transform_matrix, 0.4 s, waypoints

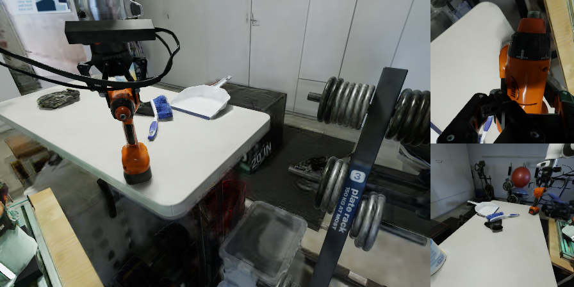R 346 -56 228, -2 0 -100, -92 39 2, 52. Camera 147 -595 443, 56 63 -54, 73 -68 -3
matrix: -0.392 -0.920 -0.023 0.346 -0.920 0.392 0.001 -0.056 0.009 0.022 -1.000 0.228; gripper: 0.052

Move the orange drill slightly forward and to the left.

matrix: -0.400 -0.917 0.000 0.349 -0.917 0.400 0.006 -0.053 -0.005 0.003 -1.000 0.224; gripper: 0.012
